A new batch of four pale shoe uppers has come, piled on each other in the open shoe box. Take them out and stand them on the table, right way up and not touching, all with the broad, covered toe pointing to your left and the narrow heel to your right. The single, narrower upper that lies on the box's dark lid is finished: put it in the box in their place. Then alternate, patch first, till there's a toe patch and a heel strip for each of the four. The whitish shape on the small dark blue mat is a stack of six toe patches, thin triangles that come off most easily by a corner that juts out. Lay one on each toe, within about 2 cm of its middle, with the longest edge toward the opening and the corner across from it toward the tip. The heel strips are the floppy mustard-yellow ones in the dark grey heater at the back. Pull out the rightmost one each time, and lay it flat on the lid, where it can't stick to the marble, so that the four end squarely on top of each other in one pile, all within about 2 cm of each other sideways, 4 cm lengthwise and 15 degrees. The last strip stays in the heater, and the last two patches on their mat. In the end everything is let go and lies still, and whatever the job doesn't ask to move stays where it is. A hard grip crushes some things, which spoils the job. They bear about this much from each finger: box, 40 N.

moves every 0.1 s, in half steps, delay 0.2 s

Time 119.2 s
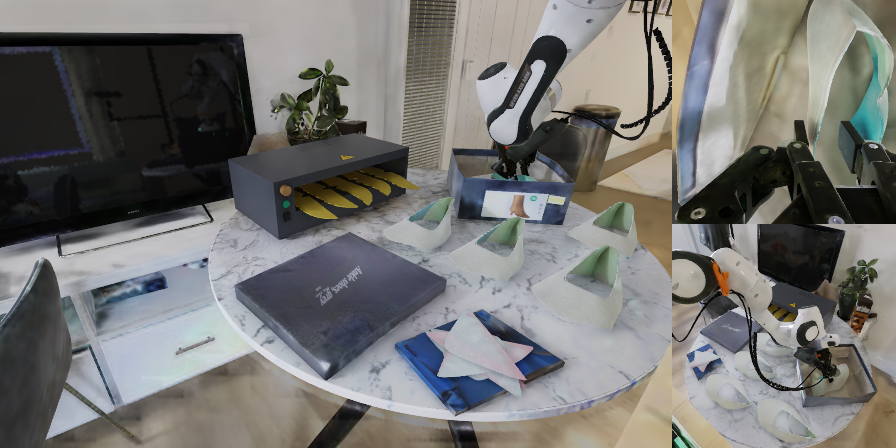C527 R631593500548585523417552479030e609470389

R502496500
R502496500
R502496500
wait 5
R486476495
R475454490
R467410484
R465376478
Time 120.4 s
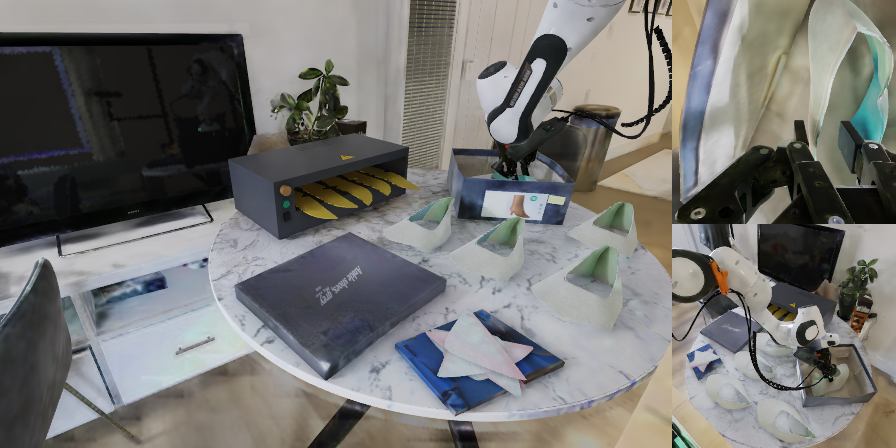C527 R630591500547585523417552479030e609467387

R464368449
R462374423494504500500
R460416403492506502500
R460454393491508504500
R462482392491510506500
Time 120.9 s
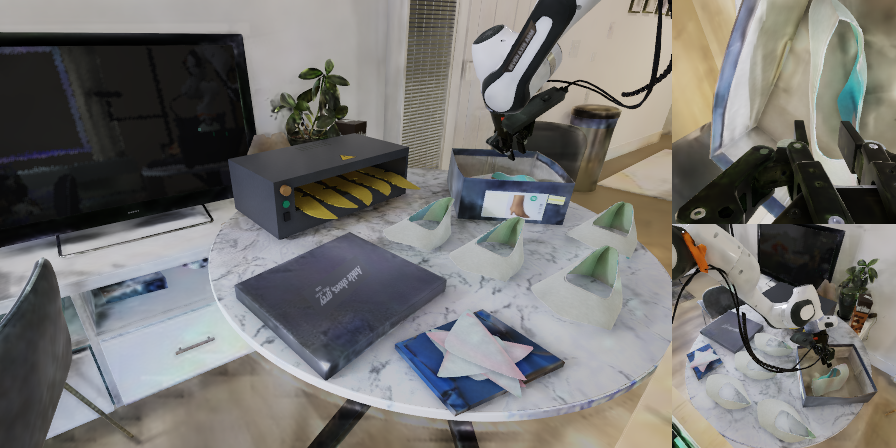C527 R621571494546586524416550481030e608456379

R479496419493508504500
R478498421495508503505
R474496422495508505505
R463494414495510505505
R470490433497508505500
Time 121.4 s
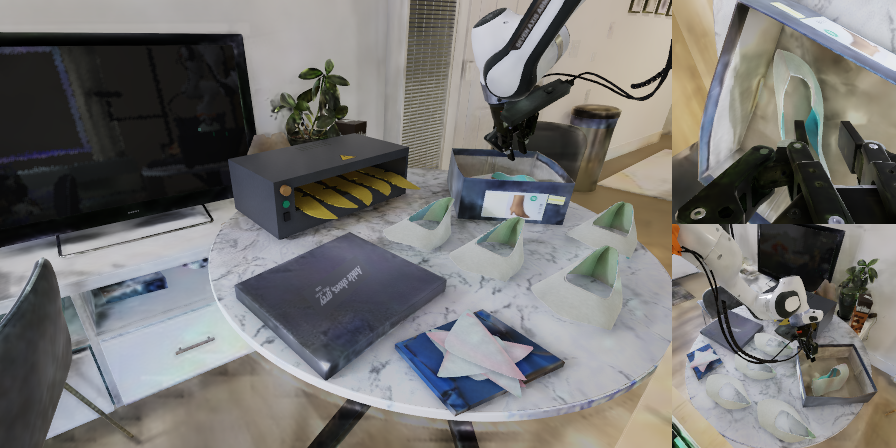C527 R614570477542589518412545483035e609446369

R466490430495508505500
R465490427496510507500
R460492417496512507500
R468490432496510507500
R465490428496510507505
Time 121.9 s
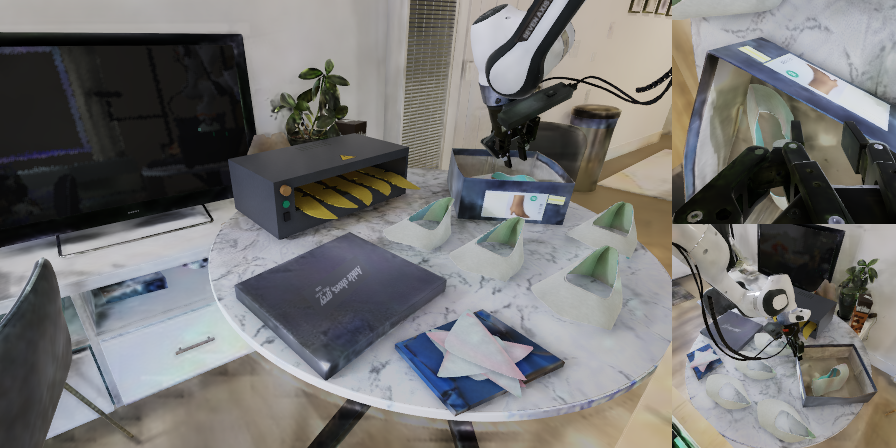C527 R608571465539591515410541486035e610441364

R462490425494510508505
R456490416494512510505
R464490431496510507500
R461490428496510507500
R460490426494512510500
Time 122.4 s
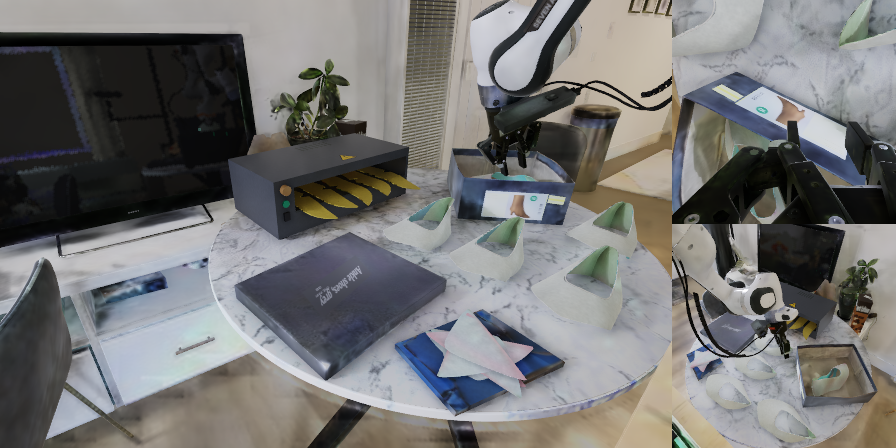C527 R601571452536593512408537489040e613436358

R456490416494514510500
R465490435496512509500
R462488433496512509506
R459488430496512509506
R453490421495512512500
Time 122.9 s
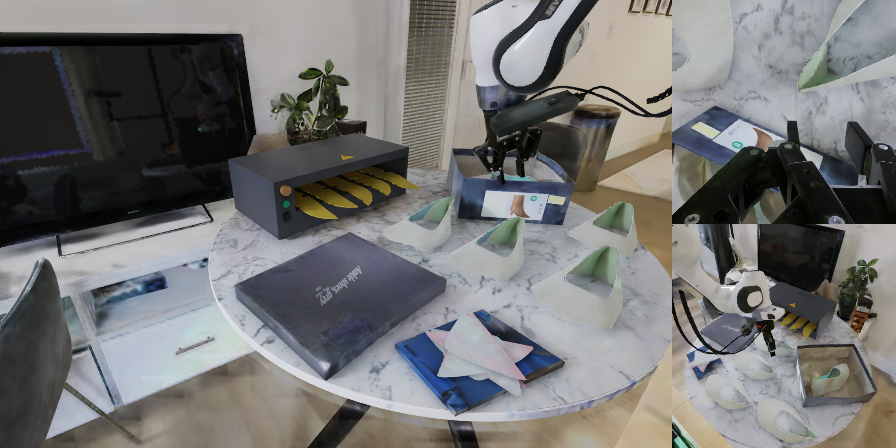C527 R594571439532594509406532493041e616433353

R461490438496510509500
R461490436496510509500
R458492432499512511500
R451494424497514513500
R458494441499510511500
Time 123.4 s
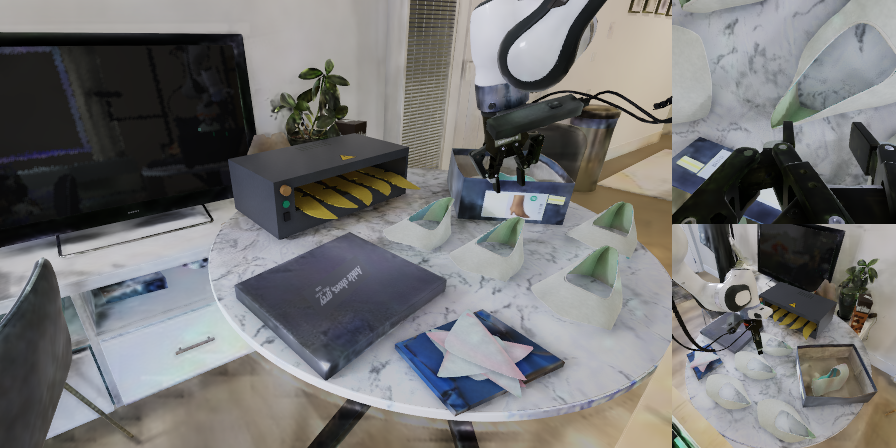C527 R587572426527596506404528497046e619430348

R456498441499510511505
R455502439499512513505
R449508431500514515500
R457504447501510510500
R456508443501510510500
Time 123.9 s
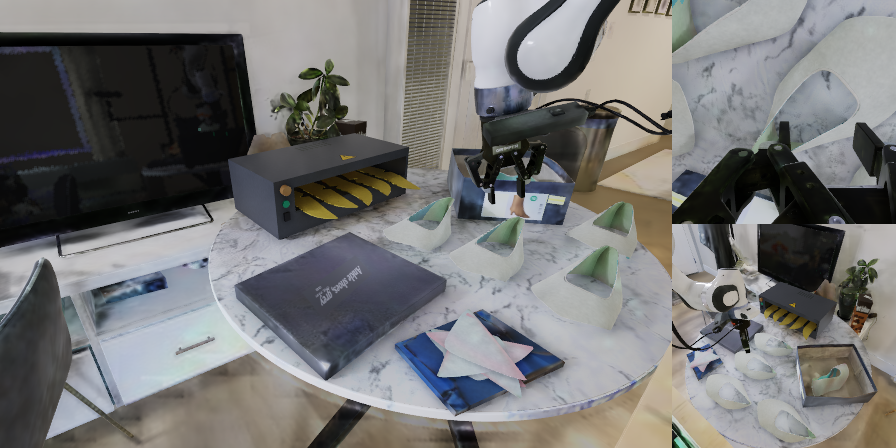C527 R580573412522597503402522502052e621428345

R454512442499512513500
R450518432500514515500
R458514449499512511500
R457518447499510511505
R455522446499512511505
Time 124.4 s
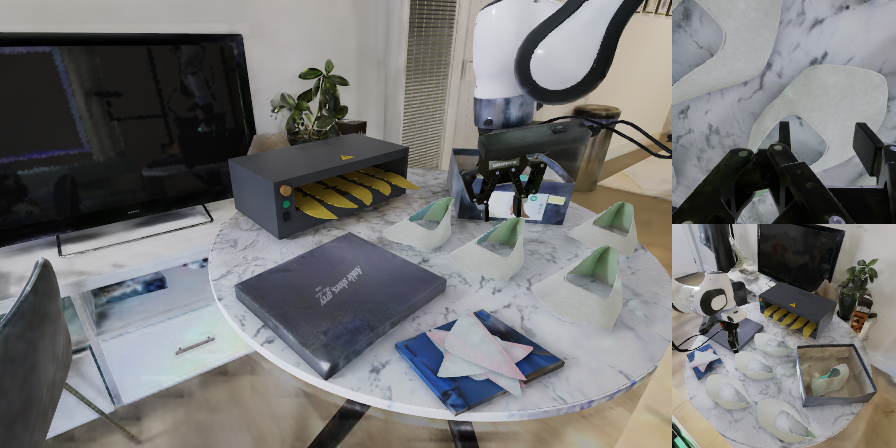C527 R574577399517599502402517507052e620427342

R449528439501512512500
R457524453501510510500
R456528451501512510500
R452534450501512510500
R448540441501514510500
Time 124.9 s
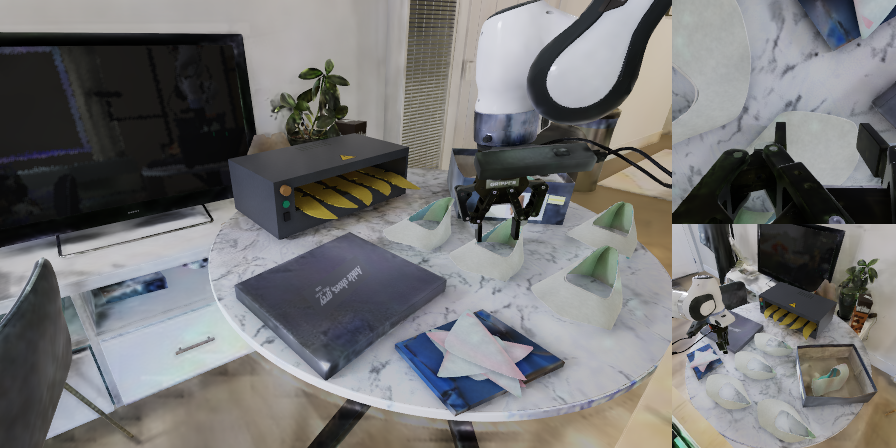C527 R567582387510600501401510512057e618428340

R456536456500510508500
R456536456500510506505
R458534463500510506505
R456532466500510506505
R459530467500510506500
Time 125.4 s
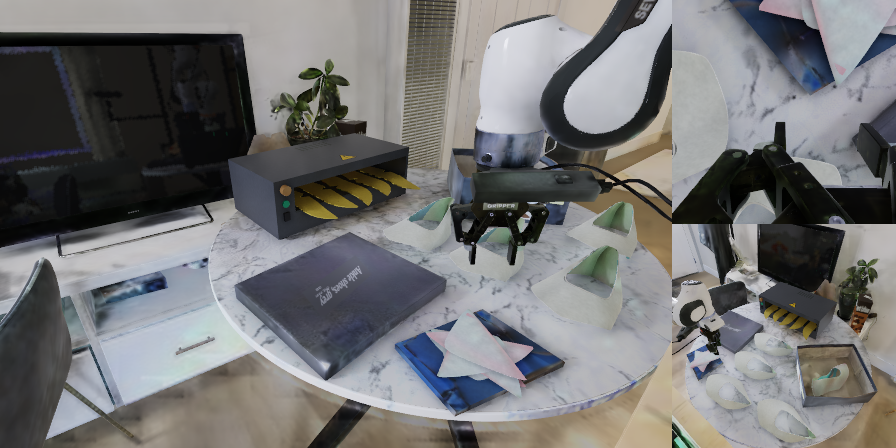C527 R562586377505600500401505516062e615429339

R462528475500510506500
R469522485499508504500
R473520490499506504500
R473518492501506504500
R473518492501506504500
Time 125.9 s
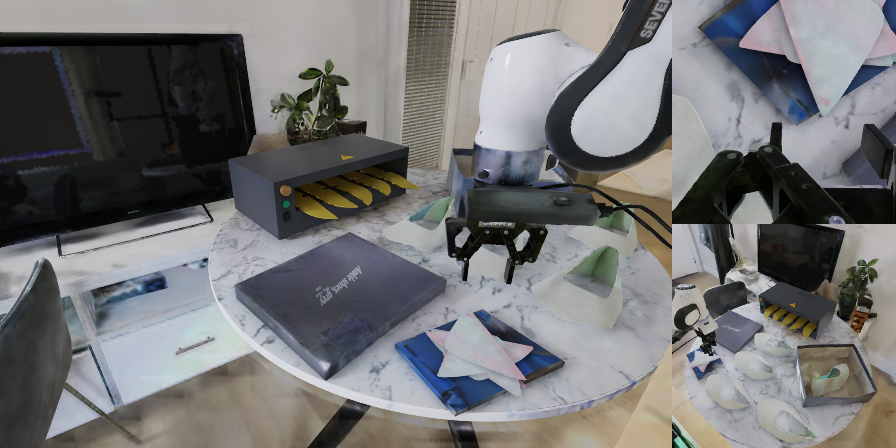C527 R558590371502600500402502519062e611430339

R475518490500506502500
R474518488499506502500
R472516489499506502500
R476514494
R479512499
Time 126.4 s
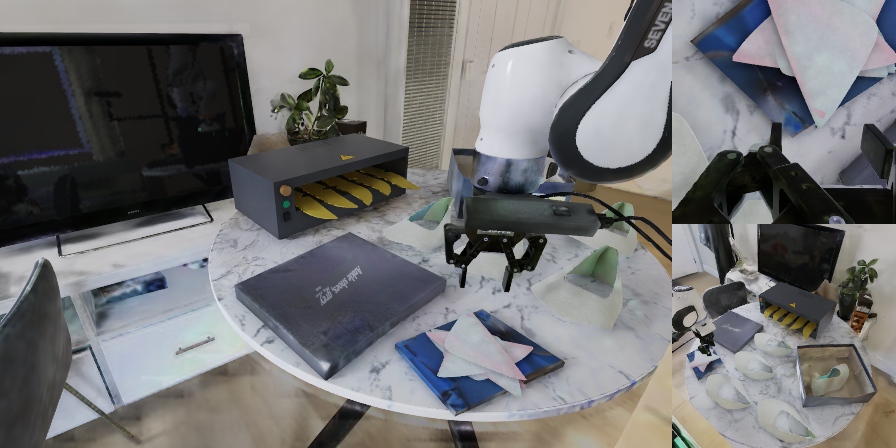C527 R556591368501600500402501520062e609431339

R480510503
R481510505
R481510505
R483508504
R485508506
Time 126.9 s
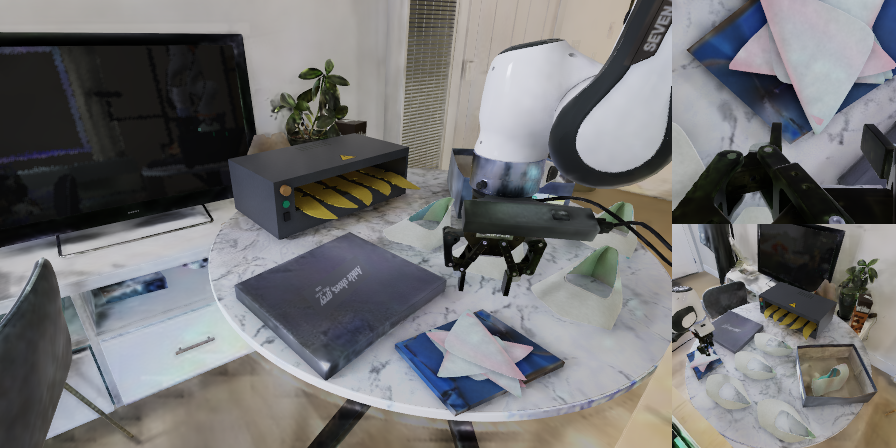C527 R556592367500600500402500521062e608431339

R489506507
R493502506
R499500504
hold
R504498501
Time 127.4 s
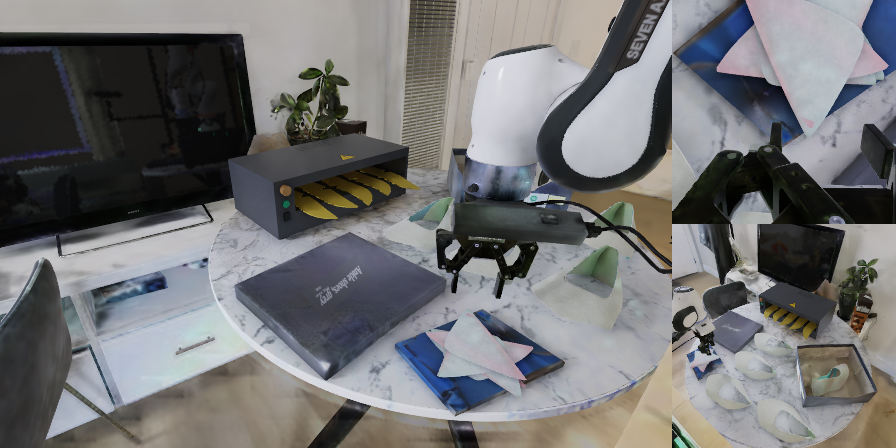C527 R553593368500600500403500522062e606432339

R504496499
R504496499
R503496497
R503496497
R503496497
R504496499
R504496499
R504496499
R504496499
R504496499
R504496499
R502496500
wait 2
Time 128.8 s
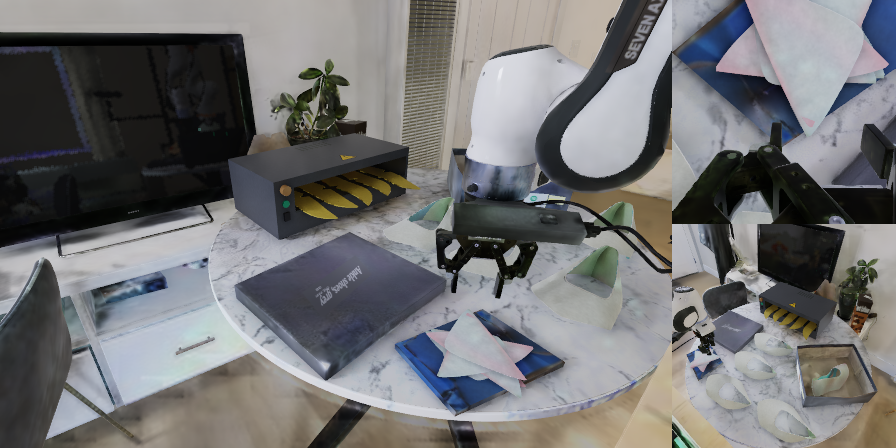C527 R554593368500600500403500523062e606432339

hold
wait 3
R502524500
R500546498
R499576496
R496602499
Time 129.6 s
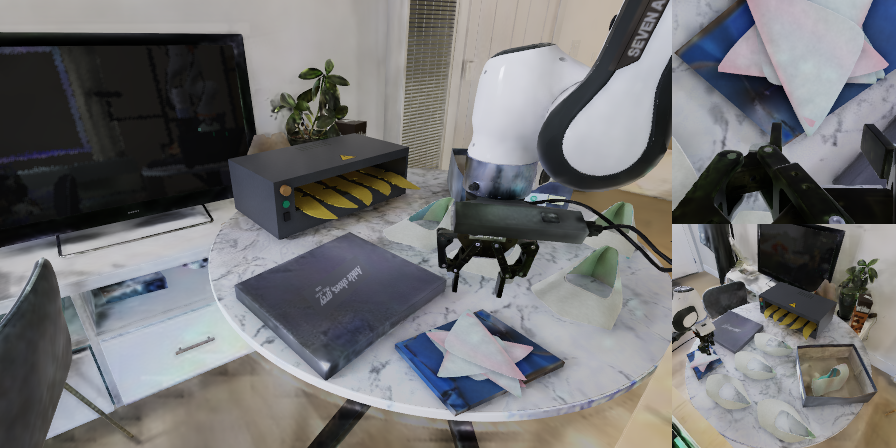C527 R554593367501600500403501523062e605433340

R492598502
R487588505
R484566508
R480548509
R480534509
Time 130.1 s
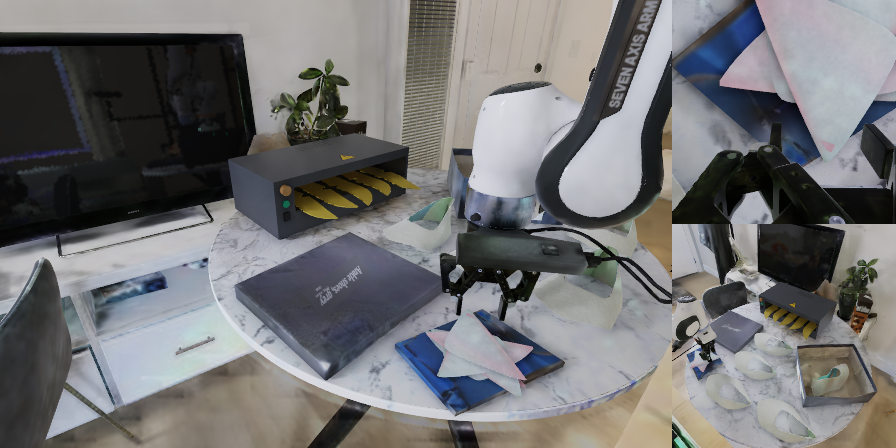C527 R556605366502600499402502522062e598439344

R482526509
R485522506
R485522506
R487522505
R489520505
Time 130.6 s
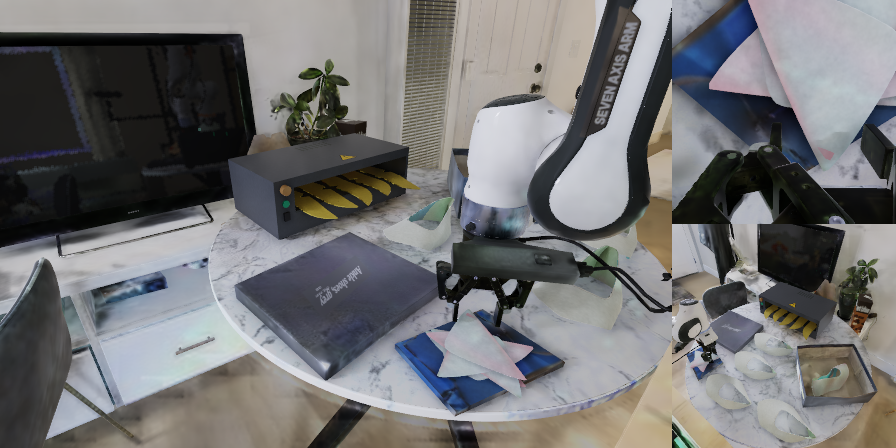C527 R555607367501600499403502522062e594442345

R493516504
R497510503
R498502500500500500465
R500496500500500500465
R500494500500500500467
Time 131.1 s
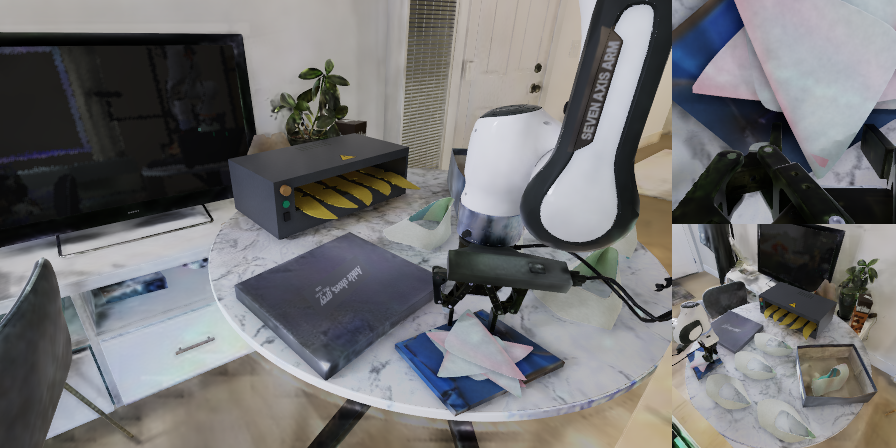C527 R554610367500600500403500522060e592444346

R503494497500500500478
R505494497500500500479
R505494497500500500479
R505494497500500500479
R505494497
R506494499
R506494499
R504494499
R504474507
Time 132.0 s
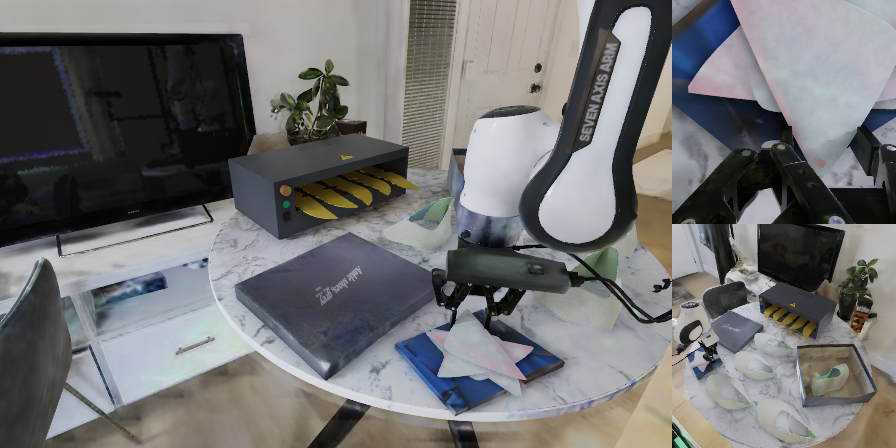C527 R554610367500600500402500522048e592444346

R502452516
R503416520
R506386523
R509370518
R509364510
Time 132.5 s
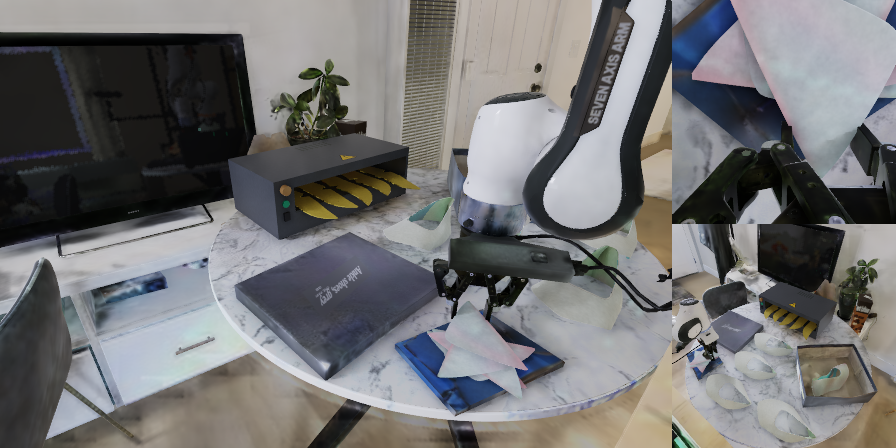C527 R553603369499600500403499523048e599439344

R510400499
R511438495
R511474495
R510496498
R507504502500500494490
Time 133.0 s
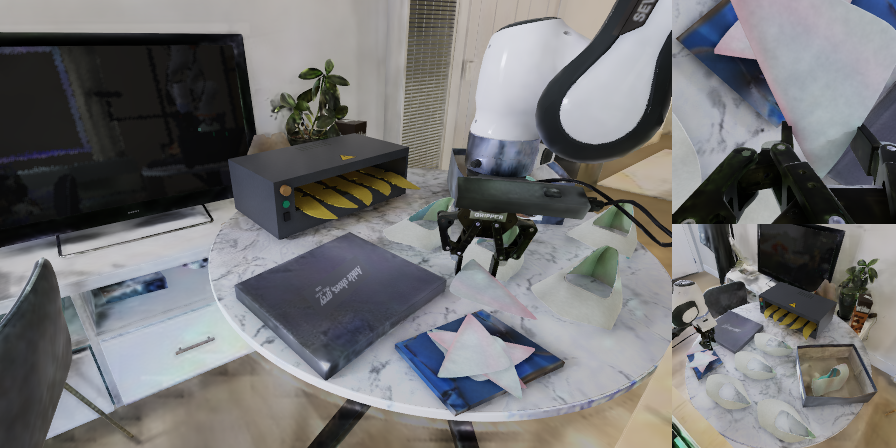C527 R554585370498600500402498522048e613429338

R501502504
R497502505
R493500504
R491500504
R493500504
